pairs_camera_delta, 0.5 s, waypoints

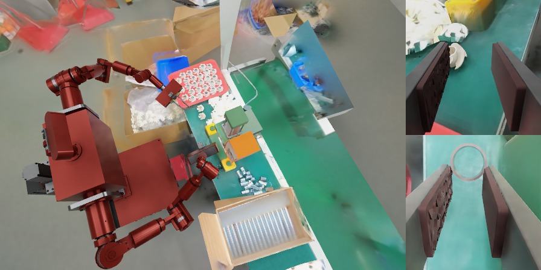R 10 71 1219, 7 -18 98, 90 -41 -14, 19. L -105 -167 1270, 75 64 17, -65 76 -2, 28. Camera 1241, 0 -30 -95

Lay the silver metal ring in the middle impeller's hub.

R: position x=-28 y=-79 z=+14 rotation rx=+9.5 ry=+0.7 rz=-23.1 grip=-4 | L: position x=+35 y=+109 z=-55 rotation rx=+13.9 ry=+5.7 rz=+2.1 grip=-2
